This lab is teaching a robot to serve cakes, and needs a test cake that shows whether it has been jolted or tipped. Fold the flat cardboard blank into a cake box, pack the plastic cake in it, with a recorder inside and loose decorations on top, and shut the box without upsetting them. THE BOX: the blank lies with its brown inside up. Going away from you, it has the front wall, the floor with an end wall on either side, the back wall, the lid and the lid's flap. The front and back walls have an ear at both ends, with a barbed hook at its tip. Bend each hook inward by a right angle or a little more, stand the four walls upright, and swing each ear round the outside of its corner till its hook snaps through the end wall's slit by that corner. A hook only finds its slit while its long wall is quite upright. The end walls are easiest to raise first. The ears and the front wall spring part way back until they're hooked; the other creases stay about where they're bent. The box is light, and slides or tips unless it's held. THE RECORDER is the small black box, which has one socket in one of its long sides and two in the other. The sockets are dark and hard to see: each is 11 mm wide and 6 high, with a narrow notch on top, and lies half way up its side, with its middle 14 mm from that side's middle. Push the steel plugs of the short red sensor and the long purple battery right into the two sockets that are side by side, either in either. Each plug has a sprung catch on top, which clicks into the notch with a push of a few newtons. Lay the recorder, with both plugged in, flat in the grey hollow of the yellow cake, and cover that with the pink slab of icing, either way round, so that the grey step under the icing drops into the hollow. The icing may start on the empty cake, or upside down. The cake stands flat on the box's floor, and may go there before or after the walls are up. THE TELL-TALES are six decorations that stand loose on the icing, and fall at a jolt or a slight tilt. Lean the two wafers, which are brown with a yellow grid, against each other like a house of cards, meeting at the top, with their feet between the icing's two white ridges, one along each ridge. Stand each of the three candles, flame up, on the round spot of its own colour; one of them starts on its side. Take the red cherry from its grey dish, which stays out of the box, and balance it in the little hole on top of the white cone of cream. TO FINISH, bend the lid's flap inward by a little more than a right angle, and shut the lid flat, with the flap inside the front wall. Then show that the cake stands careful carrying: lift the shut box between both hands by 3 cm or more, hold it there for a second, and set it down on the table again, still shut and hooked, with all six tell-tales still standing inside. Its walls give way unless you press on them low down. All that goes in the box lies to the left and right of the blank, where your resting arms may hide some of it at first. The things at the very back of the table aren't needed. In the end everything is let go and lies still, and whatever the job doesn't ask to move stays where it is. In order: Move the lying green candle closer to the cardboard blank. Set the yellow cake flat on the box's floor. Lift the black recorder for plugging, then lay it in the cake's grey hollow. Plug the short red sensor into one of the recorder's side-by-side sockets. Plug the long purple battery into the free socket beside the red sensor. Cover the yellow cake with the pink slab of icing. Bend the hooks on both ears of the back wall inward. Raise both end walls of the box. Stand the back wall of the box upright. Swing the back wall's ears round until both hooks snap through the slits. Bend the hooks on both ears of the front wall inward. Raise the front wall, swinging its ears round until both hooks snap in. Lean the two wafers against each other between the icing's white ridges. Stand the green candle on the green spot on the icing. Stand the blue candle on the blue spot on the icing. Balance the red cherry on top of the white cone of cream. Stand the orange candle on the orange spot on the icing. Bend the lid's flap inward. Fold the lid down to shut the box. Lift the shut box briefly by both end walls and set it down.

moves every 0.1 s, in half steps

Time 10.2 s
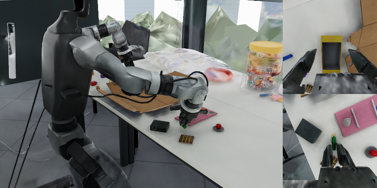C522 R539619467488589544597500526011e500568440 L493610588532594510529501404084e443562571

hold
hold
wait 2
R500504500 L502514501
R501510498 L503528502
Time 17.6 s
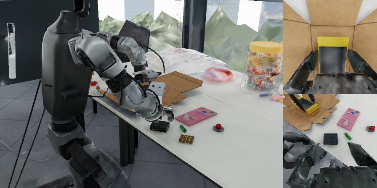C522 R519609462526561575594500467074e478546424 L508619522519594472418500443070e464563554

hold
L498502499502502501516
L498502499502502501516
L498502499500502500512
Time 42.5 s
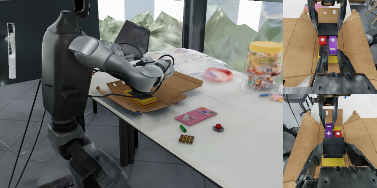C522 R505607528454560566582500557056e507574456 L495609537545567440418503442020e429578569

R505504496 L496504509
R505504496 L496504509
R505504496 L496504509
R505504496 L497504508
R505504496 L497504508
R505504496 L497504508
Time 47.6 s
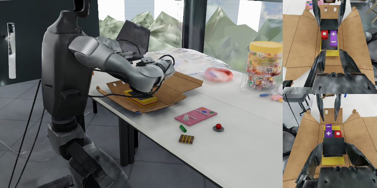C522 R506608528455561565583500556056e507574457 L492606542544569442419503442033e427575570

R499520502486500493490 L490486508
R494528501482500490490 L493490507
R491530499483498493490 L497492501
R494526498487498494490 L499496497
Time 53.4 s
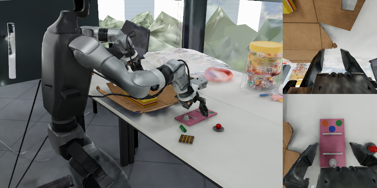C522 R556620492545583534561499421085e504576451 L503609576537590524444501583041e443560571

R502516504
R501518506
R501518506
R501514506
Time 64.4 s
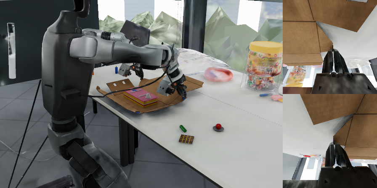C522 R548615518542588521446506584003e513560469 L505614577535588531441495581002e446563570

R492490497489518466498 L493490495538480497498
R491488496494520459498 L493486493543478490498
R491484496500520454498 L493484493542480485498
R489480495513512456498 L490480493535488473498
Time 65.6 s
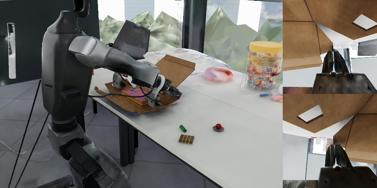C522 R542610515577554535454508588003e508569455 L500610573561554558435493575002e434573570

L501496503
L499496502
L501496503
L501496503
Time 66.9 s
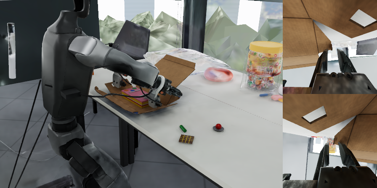C522 R543610514577552536454508588023e508569454 L499609575561552560433493574022e434573571

L503504492
L499506494
L499504497
hold
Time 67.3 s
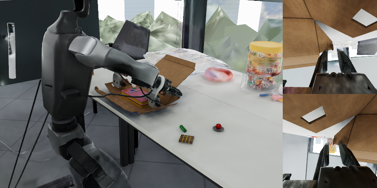C522 R542610514577552536454508588024e508569454 L500609574561552559434493575023e434573571

hold
R487492494 L490494490
R475484488 L479484481
R470486470507492522506 L460486480477508501507
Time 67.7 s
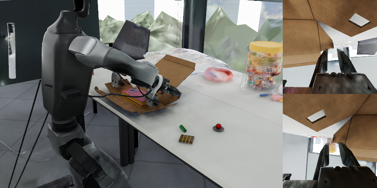C522 R540608513576553537453506588025e507567452 L497607572562553558435494576024e431571571

R470492458515484542506 L449492487456514501507
R468500444522476571500 L438500492427524504500
R461508447530468588500 L438504484407532502500
R461512440532468599500 L431506484398534503500
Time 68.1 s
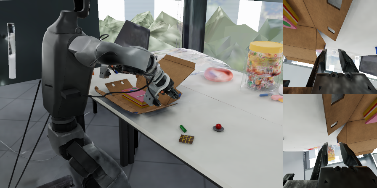C522 R535608502543572554444475579029e502554440 L485607573565572522446524580029e415557573

R463512436533470600500 L431508480394534503500
R471506439530474588500 L439506487407526502500
R481502443523482573500 L443506495422520505500
R486514464510490546500 L465514495452510503500
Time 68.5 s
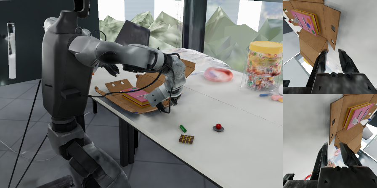C522 R530610495496571570454436562029e502553440 L476608570565571472459564565029e411551572

R490524479503498524500 L482526495477504506500
R495520489500502510500 L494522498492500504500
R501510491 L495512504
R506502492 L493506507
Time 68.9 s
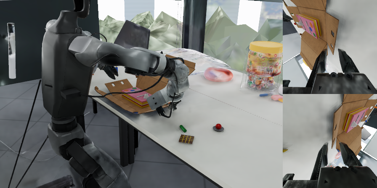C522 R529612494490570571458432560029e503555442 L476610569563569465459568561029e412554573

R505502493 L495504507
R505502493 L494504508
R505502493 L494504508
R502502494 L495504507
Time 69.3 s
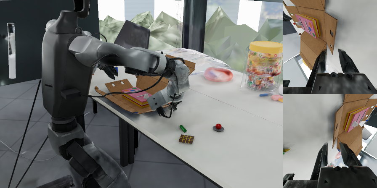C522 R529612493490570571458433561029e503555442 L475611569563570466459568561029e412554573

L495502504
L498502503
hold
hold
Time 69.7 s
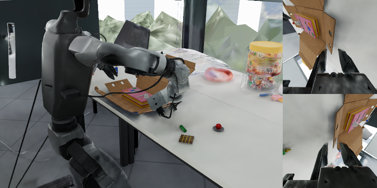C522 R529612493490570571459433561029e503555442 L475611570563570466458567561029e412554573

hold
hold
R492506512 L509506487
R481512524 L515514474
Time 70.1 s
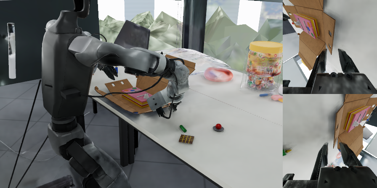C522 R529613493491570570460433562029e503555442 L475612569563570466458567561029e413554573

R472508537 L525514464
R467500548 L531508458
R472482544 L528488463
R475468536 L523470467
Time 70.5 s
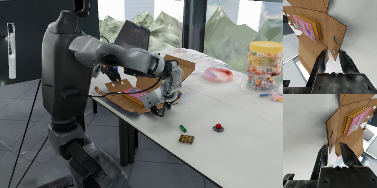C522 R525614498492572569460435564030e502555441 L479614564562572468456565562029e414556573

R472458537 L520458463
R465454544507494500500 L526452455496500492500
R460460548506494502500 L528456449495500494500
R457464548508494503500 L527462446495502494500
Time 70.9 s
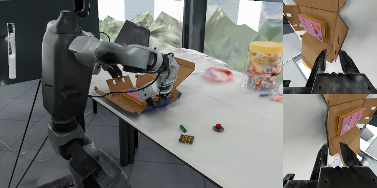C522 R521609502494573568459436565030e501553440 L481608559562573470455564562030e413554573

R467474538508494503500 L521472459493502495500
R466478535508494503500 L520478456492504494500
R468482536508494503500 L520480456492506494500
R465482537508494503500 L520482456493506493500
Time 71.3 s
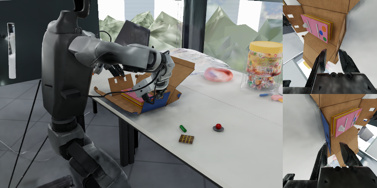C522 R518607505494573568459436565030e501552440 L484607555562573471454564562030e414554573

R467484534508494503500 L517484461493504493500
R471486529508492506500 L514484466492504494500
R474488528508492506500 L514486466492506494500
R473490530507492505500 L515488464492506494500
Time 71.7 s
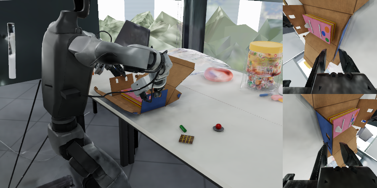C522 R517606508494573568459436565030e501553440 L485606553563572471454564562030e415555573

R473490530508494503500 L516488462493506495500
R470490530508494503500 L515488464493506495500
R473490525507494505500 L511488469493506495500
R475492522507492505500 L508488474493506495500
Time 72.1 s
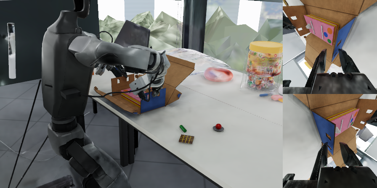C522 R515606509495573568459436565030e502553440 L486606551563572471455564562030e416556574

R478492519507492505500 L507488476493506495500
R479492517507492505500 L507488476492506494500
R480492515507492505500 L507488476491506496500
R480492515507492505500 L505490475491506496500
R480490515507492505500 L507488476492506494500
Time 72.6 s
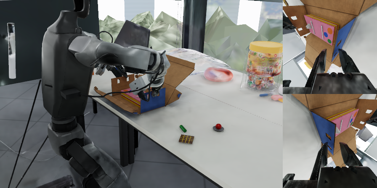C522 R515606510495573568459436565030e502554440 L486606551563572471454564562030e416556574

R482490516508492503500 L506488477493506495500
R482490516508494503500 L506488477493506495500
R482490516508492503500 L505490479493504495500
R484492513505494503500 L503490485495504497500
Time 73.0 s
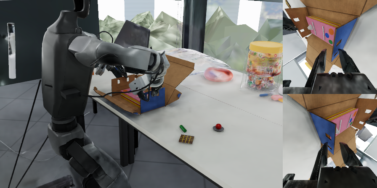C522 R515606510495572569459435565030e502554441 L487606549563572470455565561031e417557574

R485492511505494503500 L505492489495502497500
R487492513505494503500 L505492489
R487492513505494503500 L506492492
R487492513505494503500 L506492492
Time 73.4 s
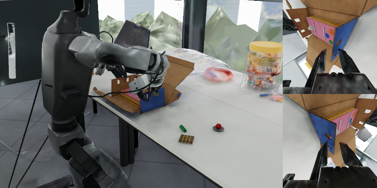C522 R515606510494572569459435564030e502554441 L486606549563572469455565561031e417557574

R488492511506494502500 L504492491
R488492511506494502500 L504492491
R492482504506494502500 L503494495503502502500
R497472498506494502500 L504494498510504507500
R518466488498494499494 L502498508525504520500
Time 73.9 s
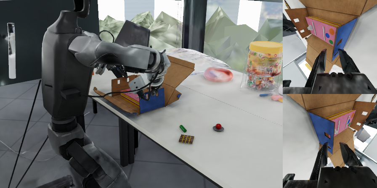C522 R514604509491572569458434563029e502553441 L487605548560575471455562565031e419557574

R541468482492494497494 L495506518535502531500
R573478499467488487500 L493512524547498544500
R596490512445484477500 L492518529556496553500
R594508508431480473500 L493520532556494550500
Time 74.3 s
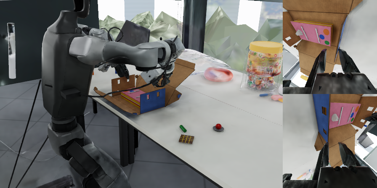C522 R525599514491583555444450567025e509554453 L488606549539591491447530580031e430557574

R590530481421484470500 L492518533550492544500
R570548465427488472500 L490514532538492533500
R555550458439492476500 L492508529527492524500
R536544464461498483500 L493504524517492514500
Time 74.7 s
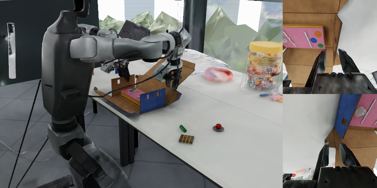C522 R535606513500598521433484572025e513553472 L487608551523597509444505583031e440558573

R525534481479500488500 L496500519510492507500
R517516490491502492500e499492504 L498498518508494503500e503484499
R513508492495500494500e499488502 L500498514506494502500e502484501
R512500493496500495500 L498500513504494501500
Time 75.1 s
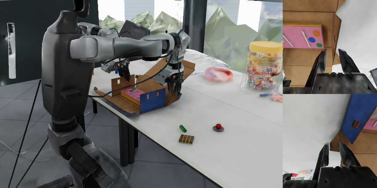C522 R536609511502599515433490573025e513553474 L487608551521597512443502582031e441556572

R507498497 L497500512503494502500
R509496497497500493500 L499498512
R511494498497500493500 L502498508
R508496498 L501498506
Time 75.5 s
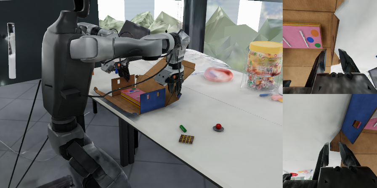C522 R537609511503599515432491573025e513553474 L487608552520597513442501581031e441556572

R504498498
R502500497
hold
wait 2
R509508501498508499500 L503500499500502500500
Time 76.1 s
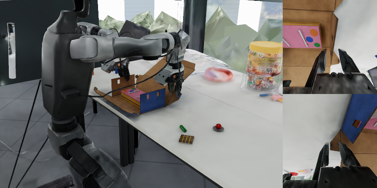C522 R537609511503599515432492573025e513553475 L487608553520597514442500581031e441556572

R518518502495516497500 L504500501500504500500
R523520506495516497500 L506500499
R520520506498512499500 L507502497500506500500
R516512501498506499475 L504502498500506500469
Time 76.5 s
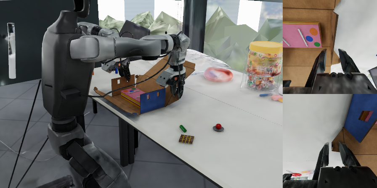C522 R540612512506599512437494578018e512554479 L488608553520597513443500582023e442556572

R511504498499504497475 L503500499500504500469e503490499
R504500498500502500489 L503500499501502498484e503490499
hold
hold
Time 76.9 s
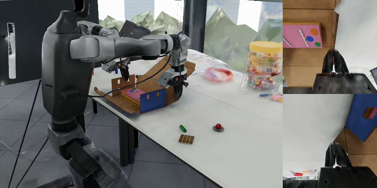C522 R541613512506599512438495579003e512554480 L488608553521597513444501583002e442555572

hold
hold
hold
R497498498506500492498
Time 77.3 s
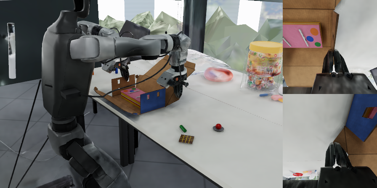C522 R541613511507599512439494579003e512554478 L488608553521597513444501583002e442555572

R493496495511500483498
R487492498519498472498
R481490496522498464498
R476488496525498459498
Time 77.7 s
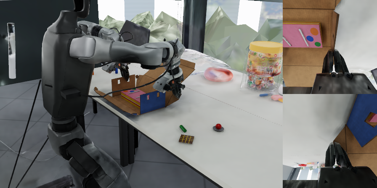C522 R540612510524594524439495579003e512557462 L488608552521597512444502583002e442555572

R473488496526498458498
R473490496526496458498
R472494495526496458498 Le501488498
R470496494526494458498 Le501486498
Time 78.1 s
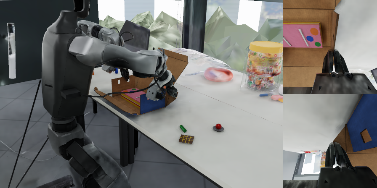C522 R537610508547579538439498579003e507559448 L488608552521597512445502583002e442554572

R470498494525494459498
R472502495520494467498
R476504496516496477498
R481506496508496488498
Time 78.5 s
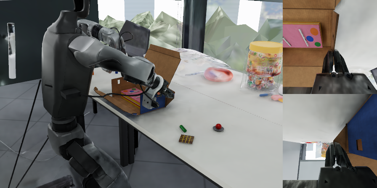C522 R535610506561563547439500579003e503562442 L488608552521597512444501583002e442553572

R485506497502496497498
R487508498
R488510497
R488510497
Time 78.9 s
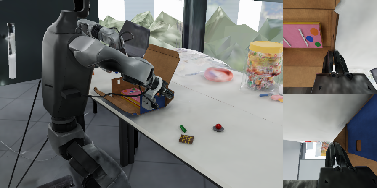C522 R534610507562562548438500579003e502562442 L488608553521597513444501583002e442553572

R488510497
R488508497
R491506499
R491506499
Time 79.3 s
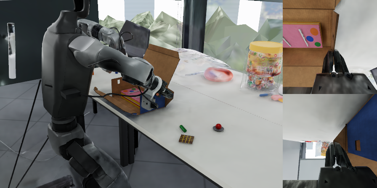C522 R534609506562562548438500579003e502562441 L488608553521597513444501583002e442553572

R493506500
R493506500
R493506500499498502514
R493506500499498502514
R499500502501500498510
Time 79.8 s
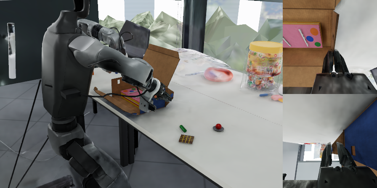C522 R531612506559565548436501577015e502563441 L488608553521597513444501583002e442553572

R509488504503502495500
R508490503
R506492502
R504494501
